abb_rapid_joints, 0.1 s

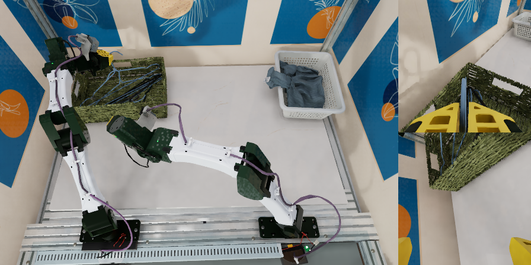R joints 70 126 118 -30 25 85, 278 235 229, 64 52 -56, -15 -63 -76, 80. L joints 17 142 138 -36 67 37, 603 336 240, 56 -79 -25, -81 -59 2, 4. Camera -167 -5 971, 50 0 -87, -2 -100 -1
T_ROB_R: MoveAbsJ [70.1,125.7,117.7,-29.7,25.0,84.8], vmax, fine, tool0;
T_ROB_R: g_MoveTo 80.0;
T_ROB_L: MoveAbsJ [17.4,142.3,137.8,-35.6,66.9,36.7], vmax, fine, tool0;
T_ROB_L: g_MoveTo 4.2;

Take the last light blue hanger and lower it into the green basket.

T_ROB_R: g_MoveTo 79.6;
T_ROB_L: MoveAbsJ [17.4,144.2,137.4,-36.2,66.7,37.2], vmax, fine, tool0;
T_ROB_L: g_MoveTo 0.0;
